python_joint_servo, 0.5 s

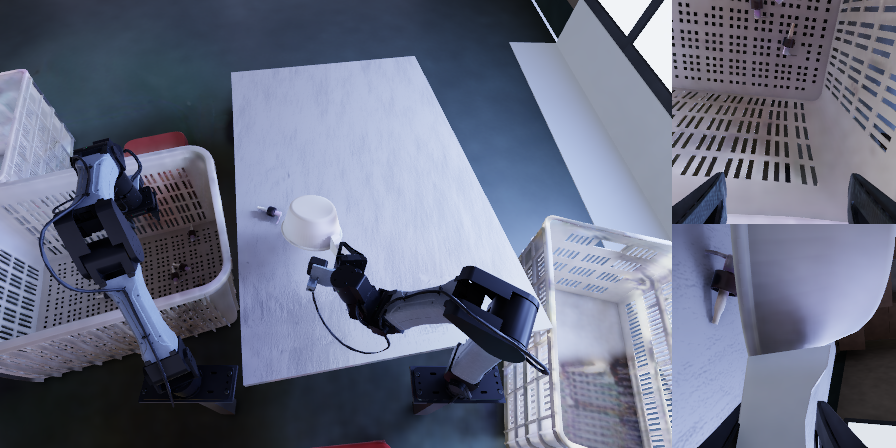R joints 60 93 32 35 45 -58, 291 -42 535, 93 20 -31, 34 -15 93, 32. L joints 24 125 111 -75 0 0, 392 486 517, 2 1 -100, 40 -92 0, 61. Camera -160 -10 1344, 55 -2 -83, 0 -100 2
right.servo_j([1.048, 1.620, 0.552, 0.618, 0.785, -1.017])
right.gripper.move(0.032)
left.servo_j([0.421, 2.183, 1.939, -1.308, 0.000, 0.007])
left.gripper.move(0.061)

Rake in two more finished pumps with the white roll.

right.servo_j([0.834, 1.597, 0.636, 0.627, 0.600, -0.573])
right.gripper.move(0.000)
left.gripper.move(0.062)
